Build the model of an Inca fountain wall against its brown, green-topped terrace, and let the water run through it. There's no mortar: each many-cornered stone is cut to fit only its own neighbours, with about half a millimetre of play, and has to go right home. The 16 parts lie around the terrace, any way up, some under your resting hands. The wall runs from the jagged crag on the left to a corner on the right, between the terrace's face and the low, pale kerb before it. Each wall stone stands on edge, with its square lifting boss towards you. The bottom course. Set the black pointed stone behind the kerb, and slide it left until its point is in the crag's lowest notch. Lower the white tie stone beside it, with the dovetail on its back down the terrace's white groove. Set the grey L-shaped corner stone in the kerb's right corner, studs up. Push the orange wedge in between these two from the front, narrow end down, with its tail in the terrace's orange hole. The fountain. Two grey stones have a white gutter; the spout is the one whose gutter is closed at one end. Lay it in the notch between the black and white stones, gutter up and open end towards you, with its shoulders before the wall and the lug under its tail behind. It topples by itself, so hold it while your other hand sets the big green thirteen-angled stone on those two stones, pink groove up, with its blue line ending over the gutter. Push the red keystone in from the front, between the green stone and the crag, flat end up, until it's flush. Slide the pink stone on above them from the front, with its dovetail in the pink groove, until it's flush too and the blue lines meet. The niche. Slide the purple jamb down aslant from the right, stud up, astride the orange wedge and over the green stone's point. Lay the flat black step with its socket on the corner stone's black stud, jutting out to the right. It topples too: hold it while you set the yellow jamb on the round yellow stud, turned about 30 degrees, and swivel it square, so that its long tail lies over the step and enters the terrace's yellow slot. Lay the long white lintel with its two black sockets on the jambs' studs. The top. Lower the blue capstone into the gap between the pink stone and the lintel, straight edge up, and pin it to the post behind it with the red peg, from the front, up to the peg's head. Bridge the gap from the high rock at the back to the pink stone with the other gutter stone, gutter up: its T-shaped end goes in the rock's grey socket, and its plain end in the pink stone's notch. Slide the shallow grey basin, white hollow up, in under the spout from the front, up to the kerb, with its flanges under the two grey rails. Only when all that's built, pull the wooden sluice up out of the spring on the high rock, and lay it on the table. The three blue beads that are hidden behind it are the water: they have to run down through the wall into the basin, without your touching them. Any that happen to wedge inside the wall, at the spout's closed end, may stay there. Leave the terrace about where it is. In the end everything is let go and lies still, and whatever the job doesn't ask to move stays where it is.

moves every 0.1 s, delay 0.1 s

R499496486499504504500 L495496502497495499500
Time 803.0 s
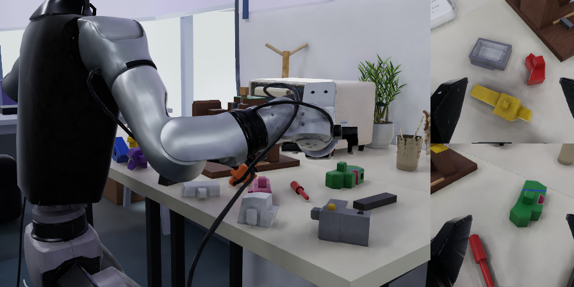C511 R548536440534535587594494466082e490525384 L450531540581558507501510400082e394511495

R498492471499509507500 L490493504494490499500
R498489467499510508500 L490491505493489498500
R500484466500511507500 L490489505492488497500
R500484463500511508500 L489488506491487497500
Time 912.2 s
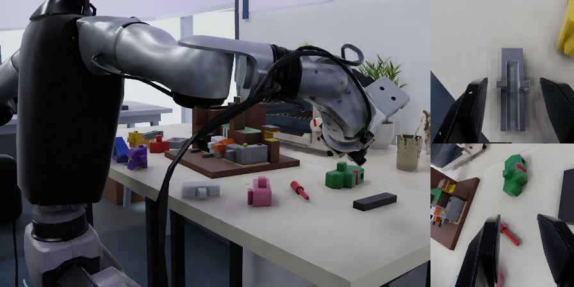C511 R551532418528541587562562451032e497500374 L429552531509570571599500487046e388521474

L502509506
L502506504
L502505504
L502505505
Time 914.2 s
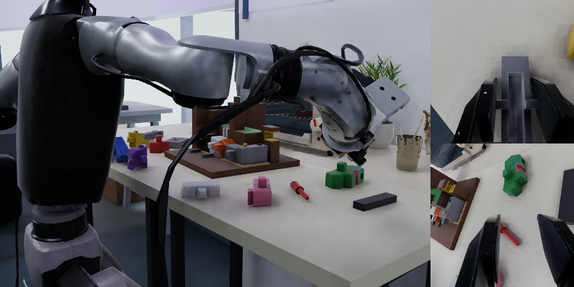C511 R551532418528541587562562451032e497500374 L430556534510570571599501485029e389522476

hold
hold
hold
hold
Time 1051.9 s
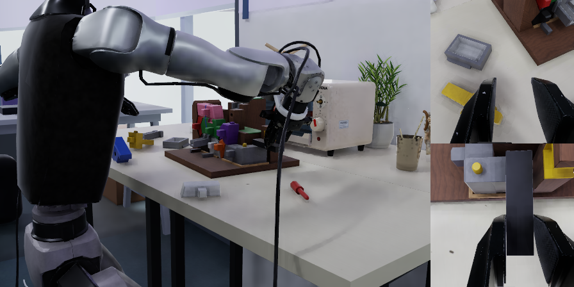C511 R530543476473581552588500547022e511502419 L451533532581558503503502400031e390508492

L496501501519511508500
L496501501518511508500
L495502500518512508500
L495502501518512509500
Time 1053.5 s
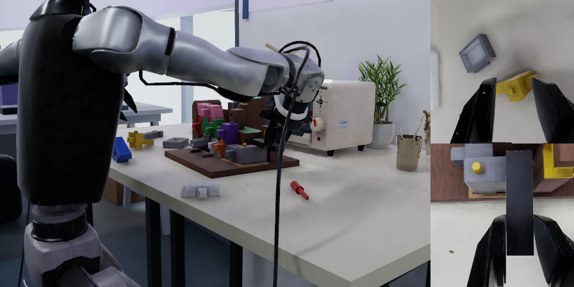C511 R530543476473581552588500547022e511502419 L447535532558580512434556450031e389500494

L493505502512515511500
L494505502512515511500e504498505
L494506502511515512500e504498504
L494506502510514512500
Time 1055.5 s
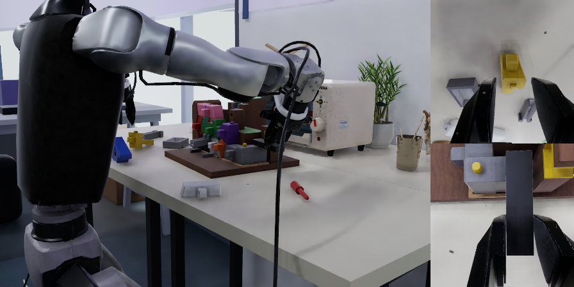C511 R530543476473581552588500547022e511502419 L444540532514595527410500543031e400486503

L498501502
L499500502
L499500502
hold
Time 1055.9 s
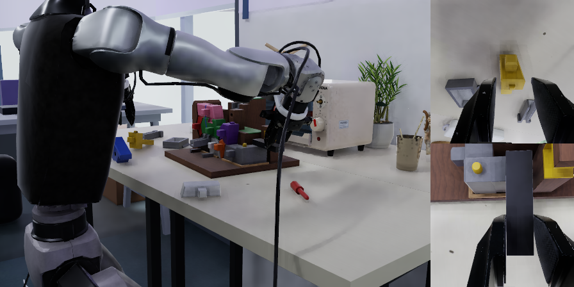C511 R530543476473581552588500547022e511502419 L444540533513595527410501543031e400486503

hold
hold
hold
L501509503
L502517505501500501500
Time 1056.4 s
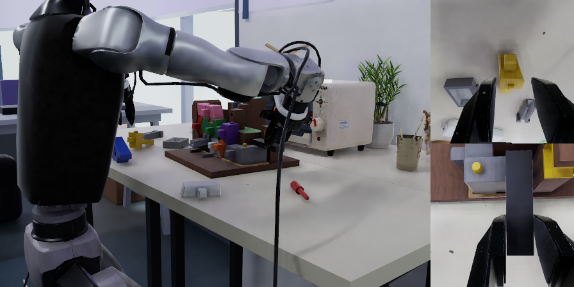C511 R530543476473581552588500547022e511502419 L444540533514595528409501542031e401486503

L501519505
L499518504
L498517503
L497515503
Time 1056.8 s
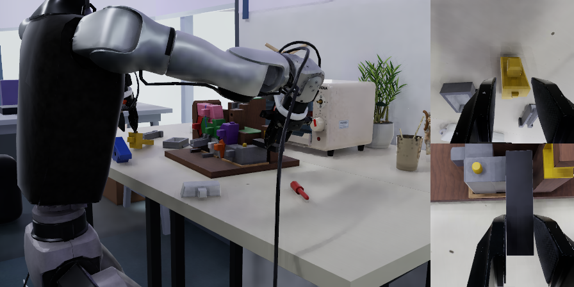C511 R530543476473581552588500547022e511502419 L446545535514595529409501542031e403484504

L494516501
L492514499498499503500
L492511500499500504500
L496508502
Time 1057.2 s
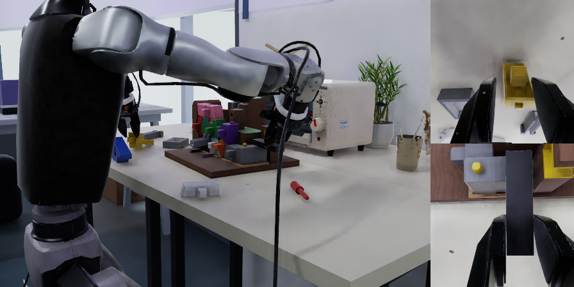C511 R530543476473581552588500547022e511502419 L446549535515595528409502542031e404486505

L498509502
L496508502
L496506501
L497503501
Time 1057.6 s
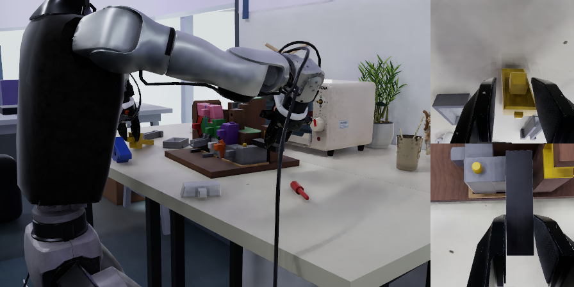C511 R530543476473581552588500547022e511502419 L446551536514595528409501542031e404489506

L498501500
hold
hold
L499499500500500501475
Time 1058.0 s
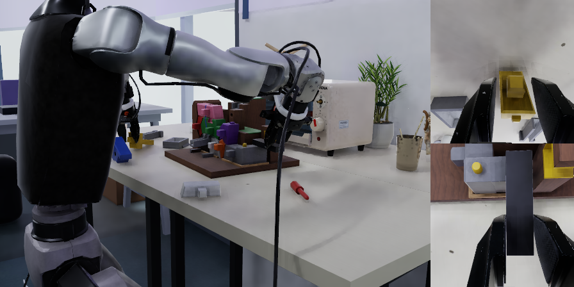C511 R530543476473581552588500547022e511502419 L446552536514595528409501542031e404490506

L499500500500500501475
L499500500500500501487
L500500500500500500493
L500500499500500500493
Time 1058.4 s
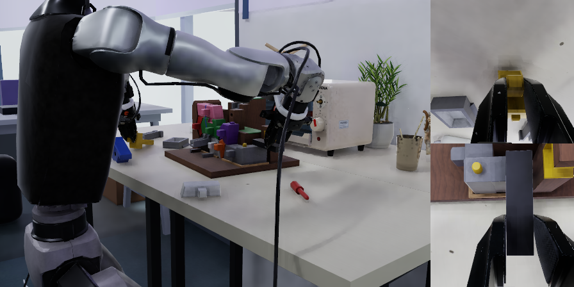C511 R530543476473581552588500547022e511502419 L446552536513595528409500542014e404490506

L500500500500500500493
hold
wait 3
L501494499
L501488499
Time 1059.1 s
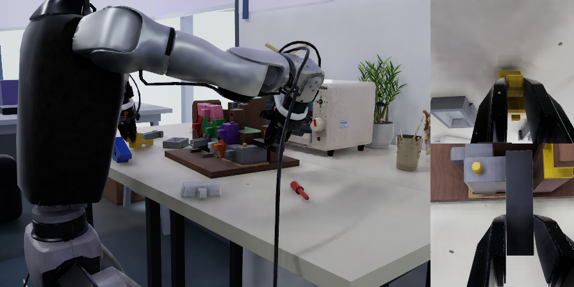C511 R530543476473581552588500547022e511502419 L445552537513595529409499542014e404489506

L502482499502500492490
L505479499505501483490
L516471502509502475490
L527460509514504469490
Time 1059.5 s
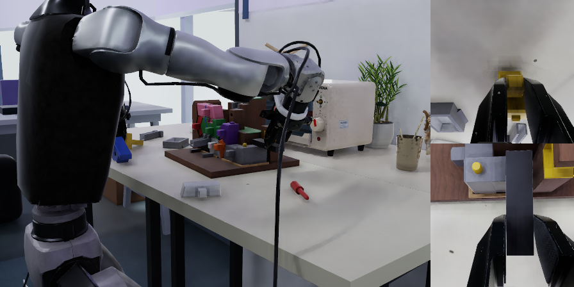C511 R530543476473581552588500547022e511502419 L441550534518595527408506539014e399488502

L514464508514504476490
L509470503512504478490
L508471501511504478490
L507473499510504478490
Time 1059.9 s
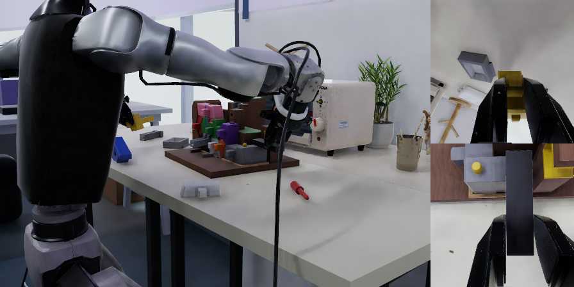C511 R530543476473581552588500547022e511502419 L446540536546580538415529543014e389498495

L507474497510504479490
L507474496510505479490
L507474494509505479490
L507475494509506480490
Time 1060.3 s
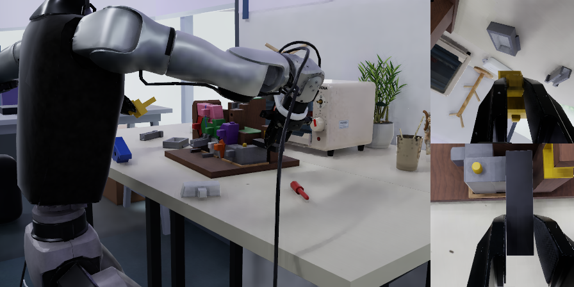C511 R530543476473581552588500547022e511502419 L449531535567560543427546550014e385506487

L508474492510506480490
L508474492510506480490
L509473491510506479490
L510474490510507479490
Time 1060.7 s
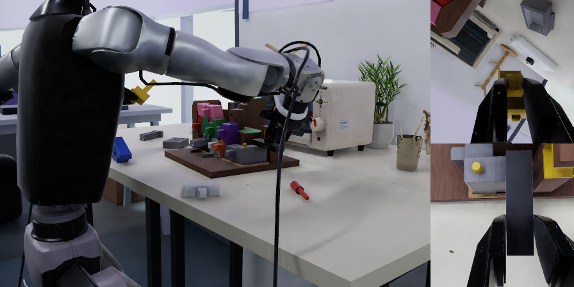C511 R530543476473581552588500547022e511502419 L451523532582537543443557559014e385512481

L510474489509507479490
L510474488509507480490
L512475485509507480490
L513476484509508480490
